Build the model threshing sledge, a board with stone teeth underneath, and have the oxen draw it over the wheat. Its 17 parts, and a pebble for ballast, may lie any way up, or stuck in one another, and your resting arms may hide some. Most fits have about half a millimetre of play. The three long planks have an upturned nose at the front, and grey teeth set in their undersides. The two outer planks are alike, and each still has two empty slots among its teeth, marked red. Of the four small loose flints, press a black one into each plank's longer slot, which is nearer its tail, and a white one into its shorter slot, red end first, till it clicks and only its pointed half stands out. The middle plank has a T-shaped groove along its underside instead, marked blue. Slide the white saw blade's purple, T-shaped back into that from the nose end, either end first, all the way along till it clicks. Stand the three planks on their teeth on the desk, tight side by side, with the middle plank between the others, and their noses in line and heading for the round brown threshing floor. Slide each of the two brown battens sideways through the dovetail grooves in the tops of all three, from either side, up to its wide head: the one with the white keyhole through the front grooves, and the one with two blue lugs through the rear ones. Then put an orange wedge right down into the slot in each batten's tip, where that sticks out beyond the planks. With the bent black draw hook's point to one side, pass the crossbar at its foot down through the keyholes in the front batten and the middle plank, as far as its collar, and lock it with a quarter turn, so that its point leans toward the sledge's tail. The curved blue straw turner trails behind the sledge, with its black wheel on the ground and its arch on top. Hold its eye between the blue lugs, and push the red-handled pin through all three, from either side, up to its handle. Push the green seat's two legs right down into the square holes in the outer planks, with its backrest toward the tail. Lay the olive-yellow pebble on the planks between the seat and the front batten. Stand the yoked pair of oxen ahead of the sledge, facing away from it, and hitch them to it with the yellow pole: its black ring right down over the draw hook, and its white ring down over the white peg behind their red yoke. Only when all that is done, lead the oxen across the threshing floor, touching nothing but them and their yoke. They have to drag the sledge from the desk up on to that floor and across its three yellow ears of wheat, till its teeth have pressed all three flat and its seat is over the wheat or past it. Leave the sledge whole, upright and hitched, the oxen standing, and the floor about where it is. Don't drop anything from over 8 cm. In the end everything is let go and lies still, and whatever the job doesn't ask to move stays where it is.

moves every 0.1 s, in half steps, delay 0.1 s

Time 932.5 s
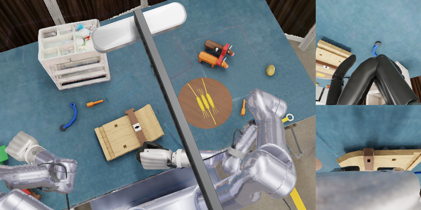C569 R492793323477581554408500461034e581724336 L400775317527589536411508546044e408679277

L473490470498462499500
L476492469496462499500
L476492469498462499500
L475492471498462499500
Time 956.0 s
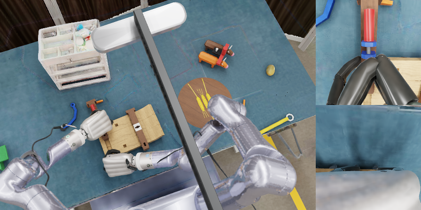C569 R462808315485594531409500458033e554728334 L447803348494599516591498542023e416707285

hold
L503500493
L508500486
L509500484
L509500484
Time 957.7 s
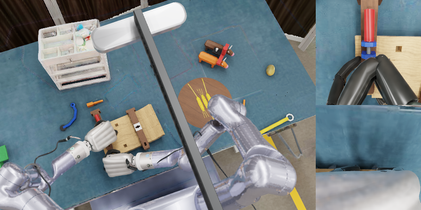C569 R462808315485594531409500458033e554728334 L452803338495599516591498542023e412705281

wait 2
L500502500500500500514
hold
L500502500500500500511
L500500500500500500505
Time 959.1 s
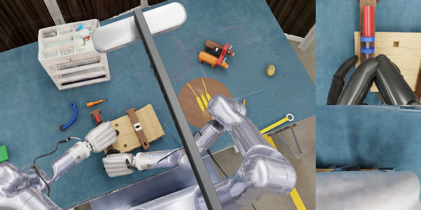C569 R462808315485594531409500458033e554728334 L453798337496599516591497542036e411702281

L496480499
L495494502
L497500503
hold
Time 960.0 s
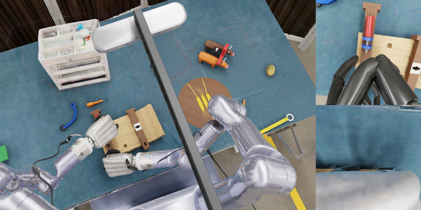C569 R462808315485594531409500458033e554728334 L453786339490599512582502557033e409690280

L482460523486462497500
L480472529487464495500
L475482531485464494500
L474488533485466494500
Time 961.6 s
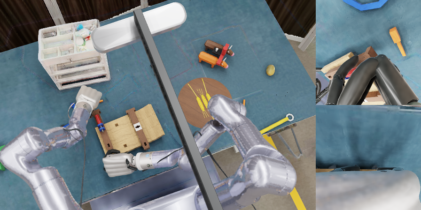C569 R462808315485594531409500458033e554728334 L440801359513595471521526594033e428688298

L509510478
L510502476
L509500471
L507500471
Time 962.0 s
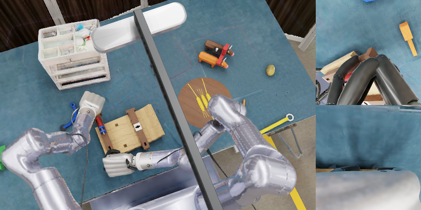C569 R462808315485594531409500458033e554728334 L443803354514595471521526594033e428689298

L507500473
L503500482
L503500486
L501500486
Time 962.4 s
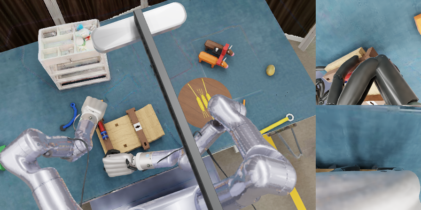C569 R462808315485594531409500458033e554728334 L445803350514595471521526594033e427689298

L502502484
L501502486
L503500486
L503500486
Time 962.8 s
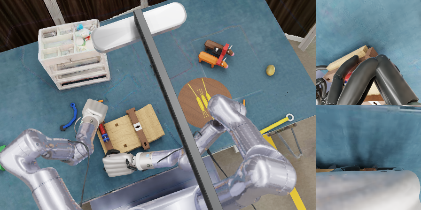C569 R462808315485594531409500458033e554728334 L446803347514595471521526594033e427689298

L503500486
L500502489
L501504492
L500504494
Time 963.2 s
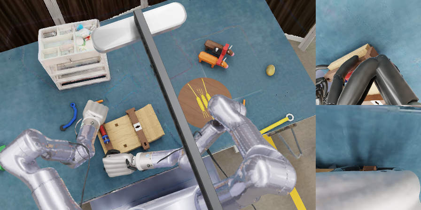C569 R462808315485594531409500458033e554728334 L446802346513595472521525595033e427688298

L500504494
L500504494
L500504494
L500504494
L500502494
L500502494
L501502496
L501502496
L501502496
L501502496
R505474493 L498480506
R508448486 L493458517
R504434489 L489440528505496498500
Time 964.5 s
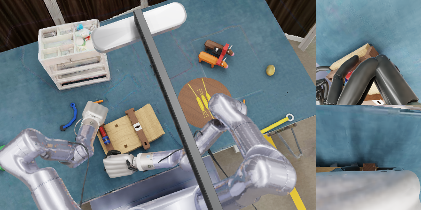C569 R463802314485594532409500457033e555725336 L446800346514594469521528594033e426686297

R506436490 L486434529508492497500
R526446506494506504500 L482464529510486491500
R543456522491512507500 L480492535512482487500
R544470524491512505500 L479508526509482488500
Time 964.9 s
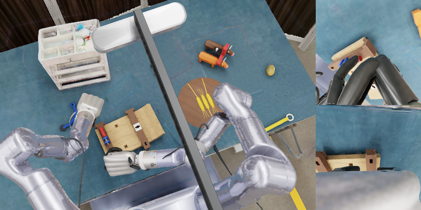C569 R468791316484594529408497462033e560719340 L443793351522594476514521597033e424681295

R546474525491512507500 L484510524509484488500
R553474530490514509500 L483512526511482489500
R558474534490514509500 L479514526511482489500
R556474531490514509500 L481514525511482489500
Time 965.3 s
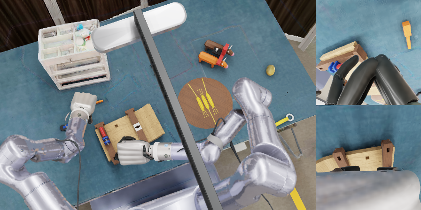C569 R480785323481595523404487473033e575716341 L440796355534593486503514599032e419689292

R558474534490514509500 L481514525510482487500
R556474533490514509500 L481514525510482487500
R556472533492514510500e554472494 L480514524511482489506
R553474530492514510500 L482512523511482489506
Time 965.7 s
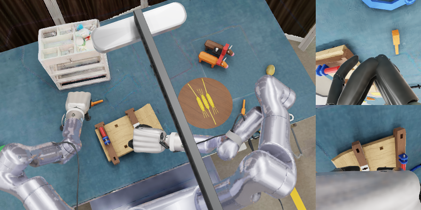C569 R490780329477596519403480484033e586712340 L437799359543590495493509599032e417695290

R547476528493512508500 L483510521508484490500
R535484516493508506500 L486506518507488494500
R515492506 L485510522508486490500
R503498497 L483512526510482487500
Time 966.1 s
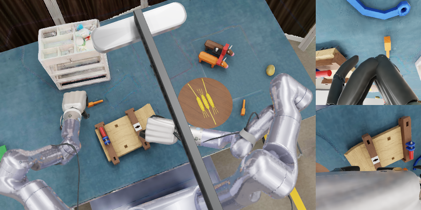C569 R497777334474595517404475491033e593708338 L435801363550587504483505598032e416701288

R500500496 L481512520508482490500
R500500496 L490506513506490496500
R500500496 L490504513506492496500
R500500496 L487502516507490494500
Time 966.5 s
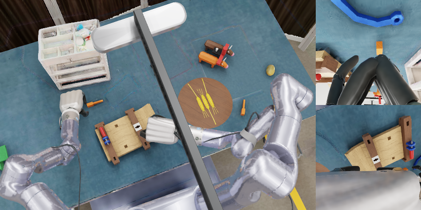C569 R497777334474595517404475491033e593708338 L432804365554583512475503597033e417706286

R500500496 L486504514506490496500
L488504513506492496500
L488504514505490493500
L488504514505490493500
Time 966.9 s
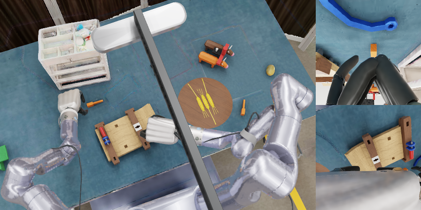C569 R497777333474595517404475491033e593708338 L430805368558580518468501595033e417710285

L492502510503494497500
L496500505
L496496505
L493494506
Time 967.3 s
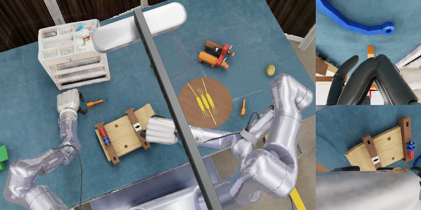C569 R497777333474595516404475491033e593708338 L430806368558579519467502594033e417711285

L493494506
L493496506
L493496506
L493494506
L496494505
L496494505
L496494505
L493494506
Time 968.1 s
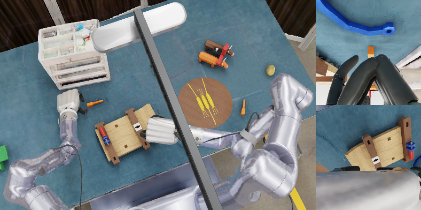C569 R497777333474595516404475491033e593708338 L430806368558579519467502594033e418712285

L493494506
L493494506
L500504511505498504500
L507512516505498504500
L511516515
L507508514504498501500
L504506510
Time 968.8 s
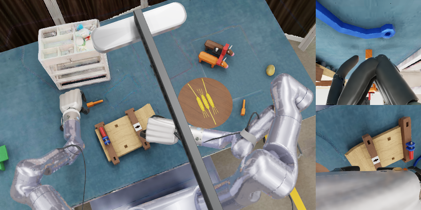C569 R497777333474595516404475491033e593708338 L432809369557580521466500594033e420715285

L505506509
L505506509
L501500507
L500496506
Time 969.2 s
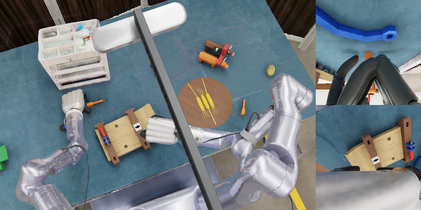C569 R497777333474595516404475491033e593708338 L434811370557580521466500594033e422717286

L497496507502500501482
L499498508502500501482
L499498508502498501485
L500498506502498501493
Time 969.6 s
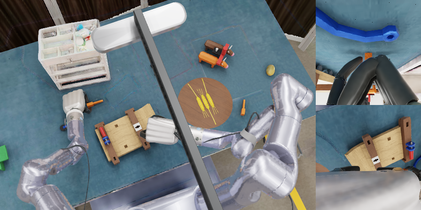C569 R497777333474595516404475491033e593708338 L434812370557579521466500594013e423718286

L497496507502498501490
L495494507504500501493
L494494504504500501493
L494496504501498503493
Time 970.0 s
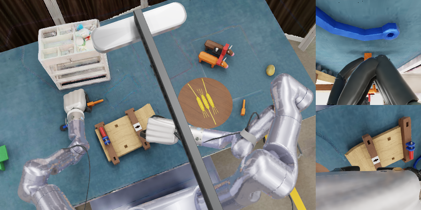C569 R497777333474595516404475491033e593708338 L434812370557579521467499594011e423718286

L494494504
L496494505
L496494505
L493494506
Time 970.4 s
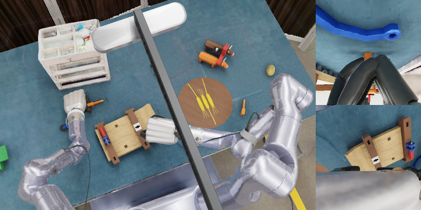C569 R497777333474595516404475491033e593708338 L434812370557580521466499594011e423718286

L493494506
L493494506
L493494506
L493494506
L494496504
L497496503
L497498501
hold
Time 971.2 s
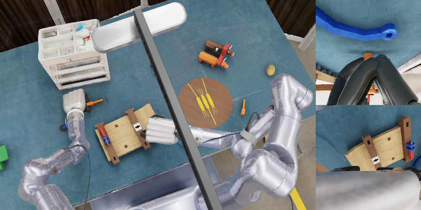C569 R497777333474595516404475491033e593708338 L434811371556580522466499594011e422716286

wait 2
L499470502
L500440500502502501493
L499434497510514508493
L502444490513524516493
L504460478512526520493
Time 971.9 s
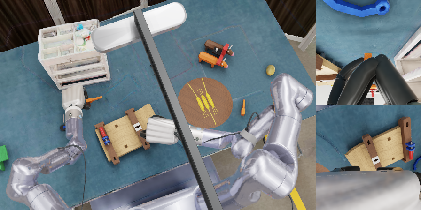C569 R497777333474595516404475491033e593708338 L435800370554582520475492597010e417711285

L506466479513528520493
L506470479514528523493
L507472477514526523493
L510472474515526521493
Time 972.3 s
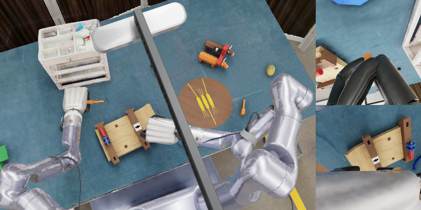C569 R497777333474595516404475491033e593708338 L438793365544588519497480598010e413708281

L511474472515526521493
L511476472514524523493
L512476470516522524493
L515478467516522524493
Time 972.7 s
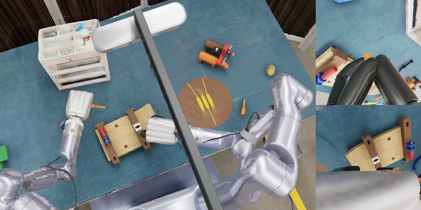C569 R497777333474595516404475491033e593708338 L440788360533592522519470593010e410707277

L516480465516520524493
L519480464518520525493
L519482462520518525493
L523486460518518525493
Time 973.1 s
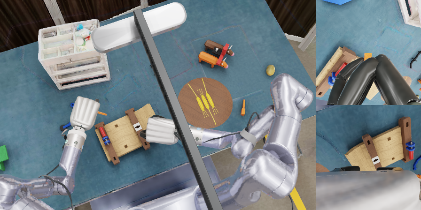C569 R497777333474595516404475491033e593708338 L443783353518593531539464585010e408709274

L528488457519518523493
L526486457519516523493
L526488457519516523493
L525486458519516523493
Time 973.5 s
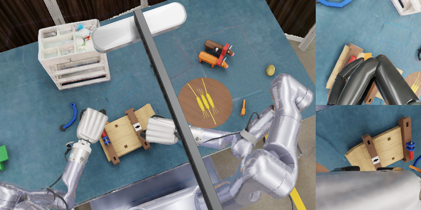C569 R497777333474595516404475491033e593708338 L449780344506590543557462573010e408712270

L525488458520516525493
L523490458518516525493
L524492456516516524493
L522494457517516526493
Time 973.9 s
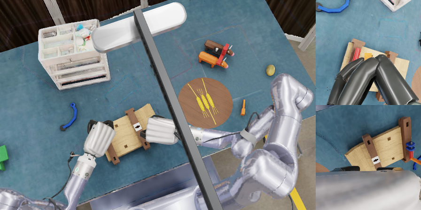C569 R497777333474595516404475491033e593708338 L454777335493582557574466558010e408716267

L522498455515516527493
L520502454514514529493
L520506454512514529493
L520510454511514530493
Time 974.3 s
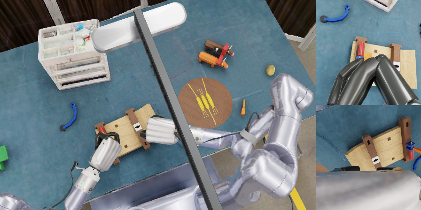C569 R497777333474595516404475491033e593708338 L458777326482572567586479546010e408718264

L519510454511512530493
L512508470505506515493
L510510476503506514493
L510508474507508520493
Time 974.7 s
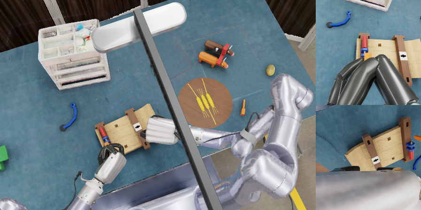C569 R497777333474595516404475491033e593708338 L459778320475565572590489541010e408720262

L514512471504508517493
L507508481503504510493
L504512491
L501516496
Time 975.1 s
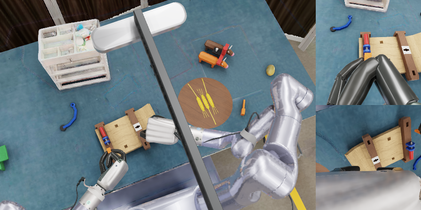C569 R497777333474595516404475491033e593708338 L461780316473561574593496538010e409721261

L503516497499500502493
L503514497
L503516497501502503493
L501516496
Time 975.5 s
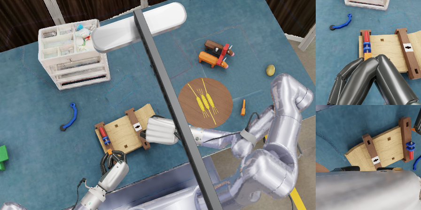C569 R497777333474595516404475491033e593708338 L461784316472560575593497537010e410723260

L503510497
L503504497
hold
hold
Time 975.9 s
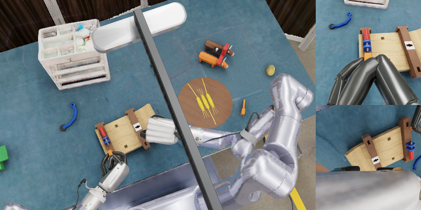C569 R497777333474595516404475491033e593708338 L461785316472560575593498537010e411725259

hold
L506502496498496499493
L509504493498492499493
L511504494498492499493
L508506497
L505510498499496497493
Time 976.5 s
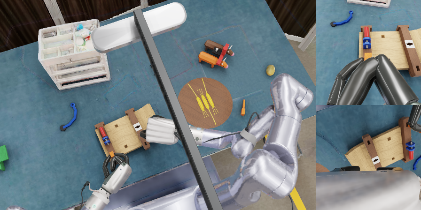C569 R497777333474595516404475491033e593708338 L463785314469561573591498541010e411726258

L500506500
L500502500
hold
hold
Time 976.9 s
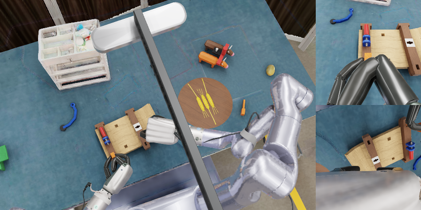C569 R497777333474595516404475491033e593708338 L463786314469561572591497542010e412727257

L499500502500498500493
L497502503500494500493
hold
hold
L502502501
